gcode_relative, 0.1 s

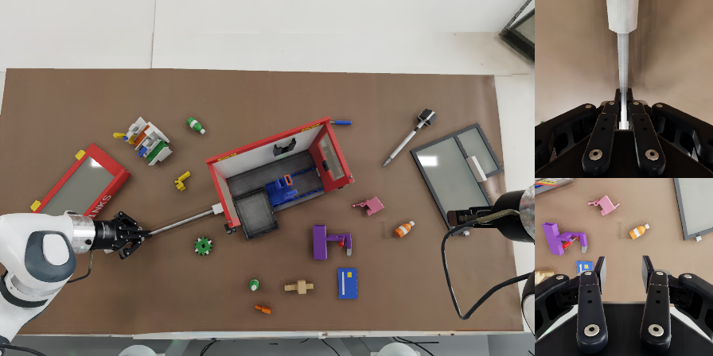R 457 -360 340, 0 0 -100, 6 -100 0, 40. L 412 352 22, -4 -53 -84, 91 33 -25, 8. Camera 451 20 890, 14 -2 -99, 0 -100 2

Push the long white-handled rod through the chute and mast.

T1 G91 G1 X0.0 Y0.0 Z0.0 A0.0 B0.0 C0.0 S39.8
T2 G91 G1 X0.8 Y-2.7 Z0.2 A0.0 B0.0 C0.0 S0.0
